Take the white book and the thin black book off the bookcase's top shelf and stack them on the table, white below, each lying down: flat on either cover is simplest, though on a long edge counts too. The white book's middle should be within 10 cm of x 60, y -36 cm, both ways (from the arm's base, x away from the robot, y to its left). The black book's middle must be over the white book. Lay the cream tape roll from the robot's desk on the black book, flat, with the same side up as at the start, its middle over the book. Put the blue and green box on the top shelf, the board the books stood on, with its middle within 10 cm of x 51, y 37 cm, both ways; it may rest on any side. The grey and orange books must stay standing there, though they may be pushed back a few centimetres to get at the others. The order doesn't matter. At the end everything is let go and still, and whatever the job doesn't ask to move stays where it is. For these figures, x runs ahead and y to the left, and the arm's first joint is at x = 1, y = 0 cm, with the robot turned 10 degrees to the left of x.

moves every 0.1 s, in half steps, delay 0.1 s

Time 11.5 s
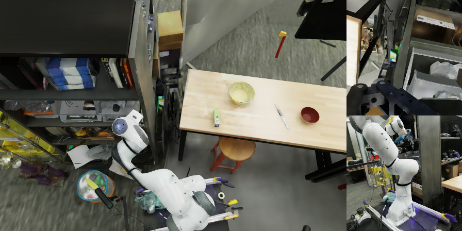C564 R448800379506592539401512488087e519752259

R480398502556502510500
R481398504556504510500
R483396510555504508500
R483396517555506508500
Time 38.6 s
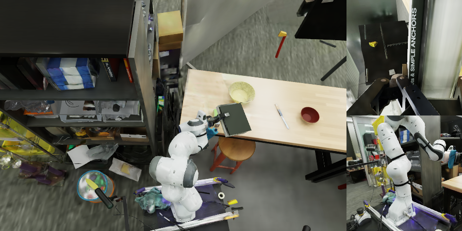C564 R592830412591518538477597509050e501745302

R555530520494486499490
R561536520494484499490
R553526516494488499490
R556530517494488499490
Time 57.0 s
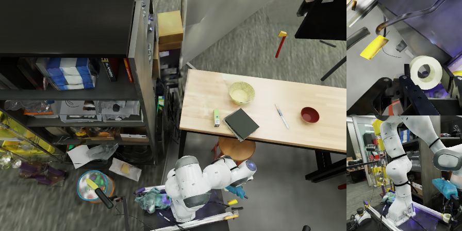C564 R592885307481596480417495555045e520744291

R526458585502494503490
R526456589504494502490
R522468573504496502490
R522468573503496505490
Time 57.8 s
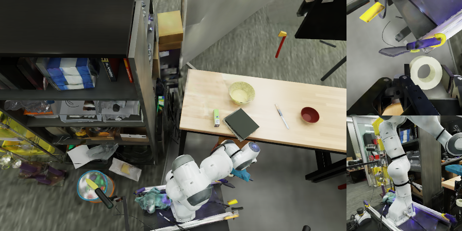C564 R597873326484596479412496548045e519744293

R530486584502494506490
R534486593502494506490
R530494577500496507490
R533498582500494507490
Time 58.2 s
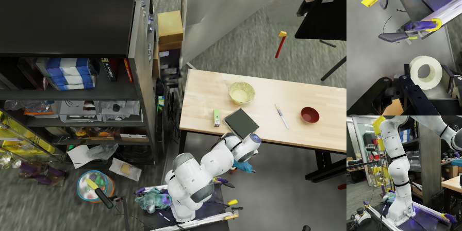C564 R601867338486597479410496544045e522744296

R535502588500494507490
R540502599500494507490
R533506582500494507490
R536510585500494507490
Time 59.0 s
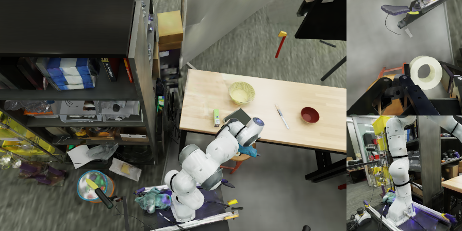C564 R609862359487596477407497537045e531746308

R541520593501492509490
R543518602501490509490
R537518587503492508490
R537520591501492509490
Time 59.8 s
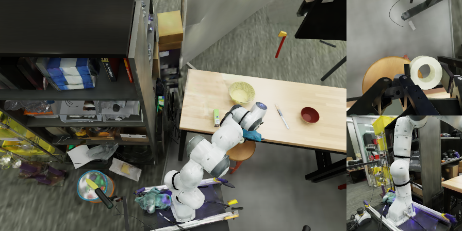C564 R618859380490596475405498531045e541753322

R541526593503490510490
R544524604503488510490
R536528589504490509490
R536534592504490509490
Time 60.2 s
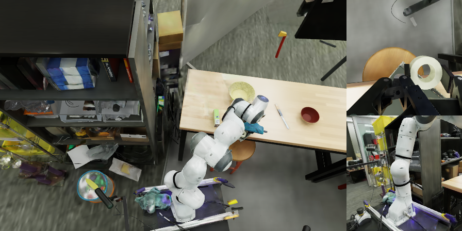C564 R623858391490596474404498527045e546758329

R537538597503490510490
R536538599503488510490
R536550607503490510490
R534562611503490510490
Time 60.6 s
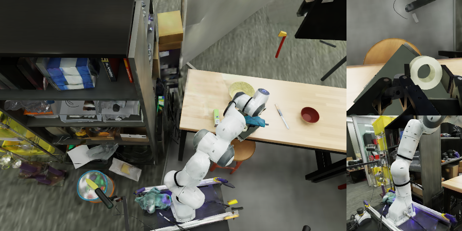C564 R627858402491596474403498524045e551764336

R528564591504492509490
R521578578504494509490
R516582564504496509490
R511578554504496509490
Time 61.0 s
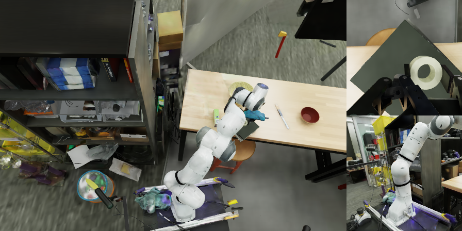C564 R630862413492596473402498521045e556774344

R508576543504498509490
R504572534504498509490
R502568528504500509490
R503564525504500509490
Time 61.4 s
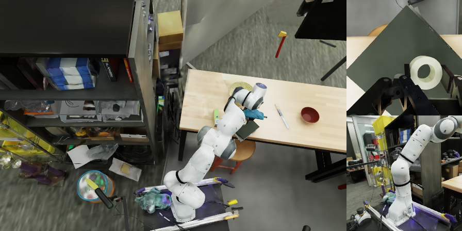C564 R630868417492596473402497520045e558779347

R503556522506500508490
R502556520506500508490
R501556519506500508490
R501558519506500508490
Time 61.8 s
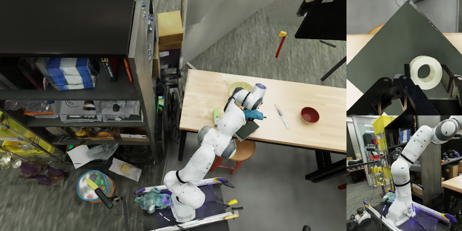C564 R631871418491596472402497520045e559781348

R501560519506500508490
R504558519507500507490
R504552519507500507490
R504548519507500507490
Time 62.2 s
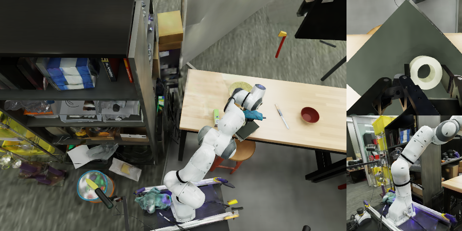C564 R630873417491595472402496520044e559782349

R504544519507500507490
R504542519507500507490
R504542519507500507490
R503544518507500507490
R503544518507500507490
R503544518507500507490
R503544518507500507490
R503544518507500507490
R505540514506500505490
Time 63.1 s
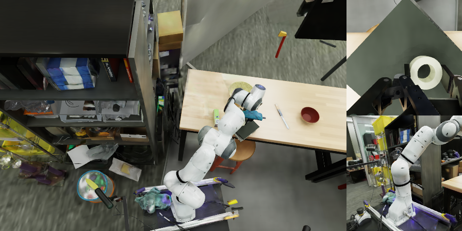C564 R630874419490596473402496520044e560783349

R506528508
R505512504
R504500502
hold
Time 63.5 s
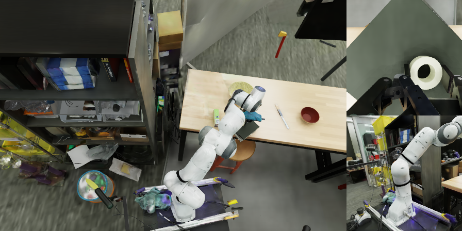C564 R630879420489596474402494521044e561785350

hold
hold
hold
hold
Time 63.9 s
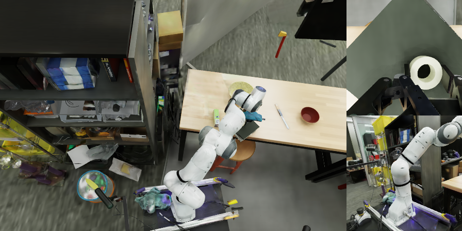C564 R631879420488596475402493520044e561785350

hold
hold
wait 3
R500500500500500500522
R500498500500500500522
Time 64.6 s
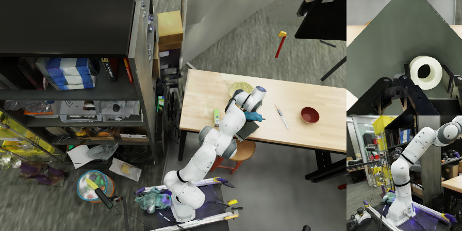C564 R631879420488596475402493520044e561785350

R501498502500500500522
R501496502500500500516
R501482504506500498507
R501470509512498499500
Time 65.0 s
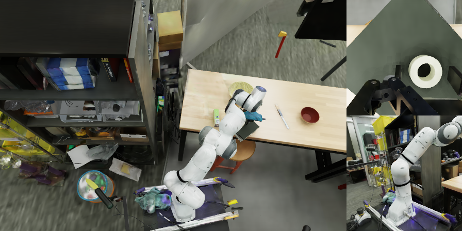C564 R631878420488596476402493520066e561785350

R493454507520496498500
R481440504527496496500
R457436494535496495500
R433436481540494494500
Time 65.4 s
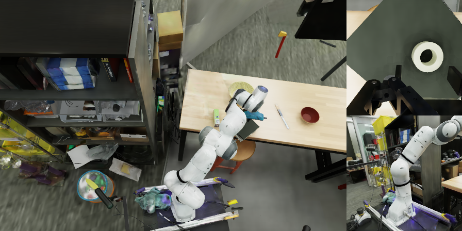C564 R633874425491599487402494517066e560781347

R404448468543494494500
R382460454543492494500
R369470443543492494500
R363476438544492493500
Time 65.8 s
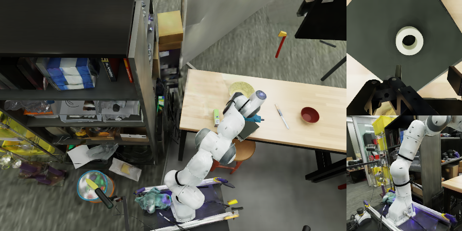C564 R625867429495599511401493513066e552766337

R392484437530494494500
R395486435529494492500
R395484442533494491500
R415486452527496493500
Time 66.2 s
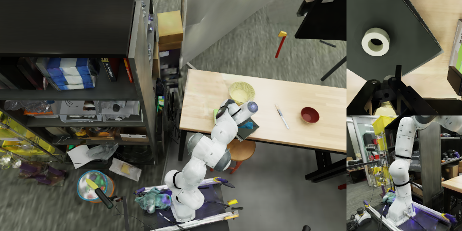C564 R612864426496595530401494508066e542755326

R413486449529496492500
R415484452529494492500
R422484455526494492500
R426486454522496489500
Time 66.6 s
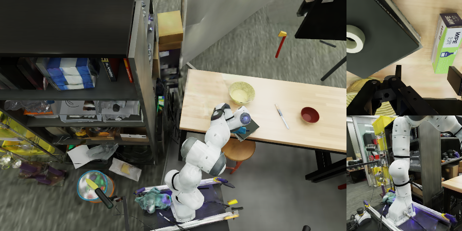C564 R601863425498588547400494506066e534750320

R434486459520496491500
R441486461516496491500
R447488467514496492500
R459490470508496494500
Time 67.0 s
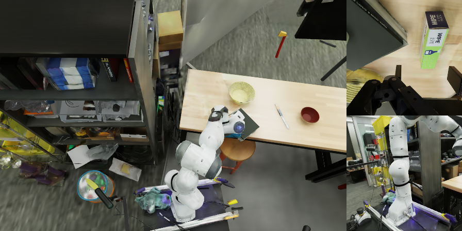C564 R594861422499582557400496504066e529747315

R463492475508496494500
R467492477507496495500
R465492478508498494500
R462492478508498494500
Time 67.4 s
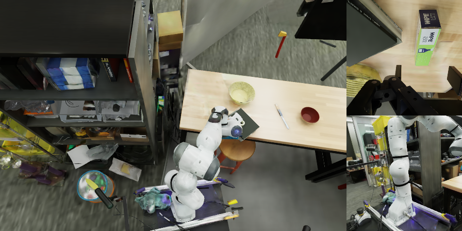C564 R591860421500579561400497503066e526746314

R461492479508498494500
R465492478504498495500
R472494478
R478494479
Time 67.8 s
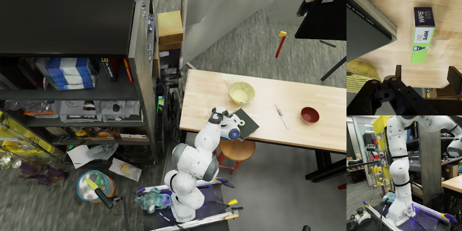C564 R588860421500577564400498502066e525746313

R482496481
R482496481
R482496481
R482496481
R482496481
R482496481
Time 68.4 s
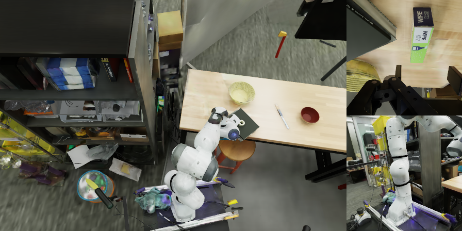C564 R587860421500577564400499502066e524746312

R484496484
R489496488
R495496493
R499498496
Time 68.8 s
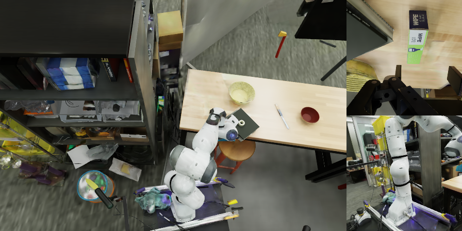C564 R585859419501577564400500502066e522745310

hold
hold
hold
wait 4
R503516510
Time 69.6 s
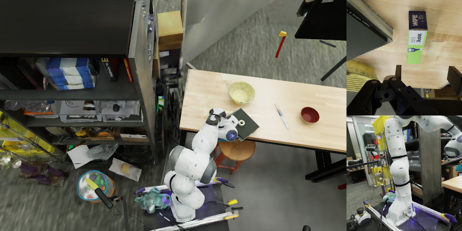C564 R585859418501577564400500502066e522745310

R502530523
R502552538500498500495
R507570551500498500495
R511578564500498500494
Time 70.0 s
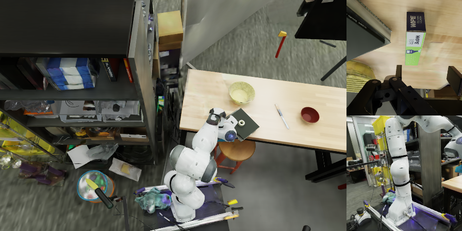C564 R584861419501576564400500502065e522745311

R515582570
R517578569
R517574566
R514566561
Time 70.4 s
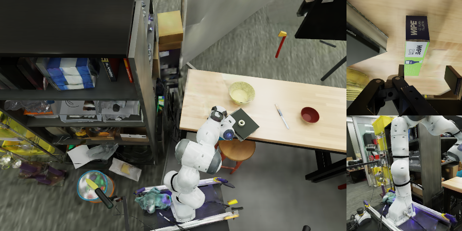C564 R584872426500577564400500501059e530749321

R513560557
R513552552
R513548550
R511540544
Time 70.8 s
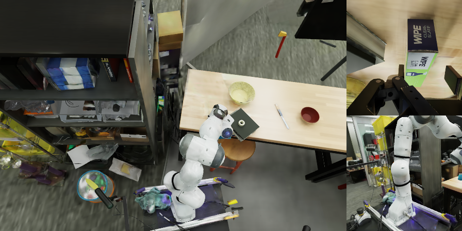C564 R584879431500577564400500500059e535753328

R511532539
R510524532
R510516525
R511512522500502500460
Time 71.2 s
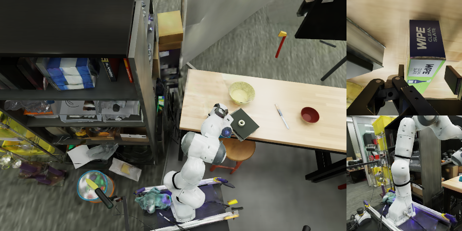C564 R584883434500577564400500500059e537756332

R513510518500502500460
R508494514500502500460
R504480509501502502460
R498450501501500502462
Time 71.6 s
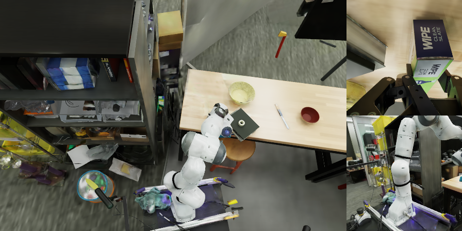C564 R585883434501577564400501501039e537756332

R493422493501500502470
R485396482500500503471
R476380470500500503471
R476408470
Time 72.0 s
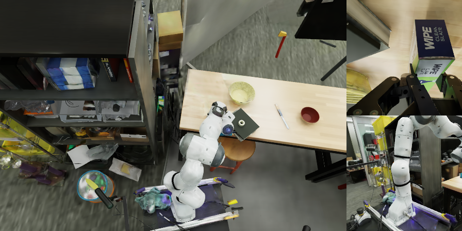C564 R586873435502577564400502501029e534753328

R477444475
R481480479499500506490
R486500488497500507490
R491508494497498507490
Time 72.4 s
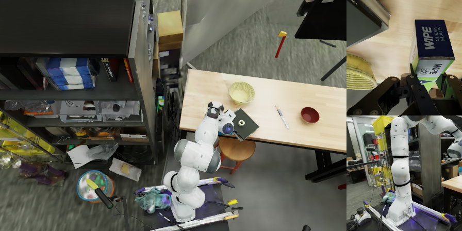C564 R584863432503576565400503502029e528749320

R492504499497498507490
R494502502499498506490
R494502502
R494500502
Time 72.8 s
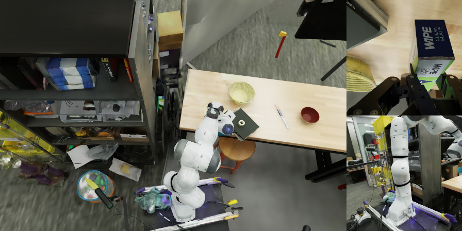C564 R584864431503576565400502502029e528748320

R494500502
R494500502
R494500502
R494500502
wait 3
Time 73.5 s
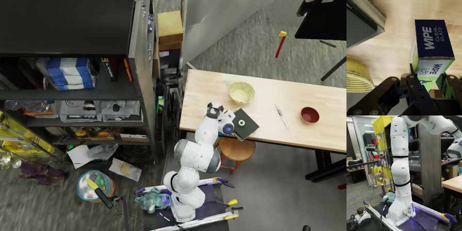C564 R583864431501576564400500501029e528748320

hold
hold
hold
R486486490
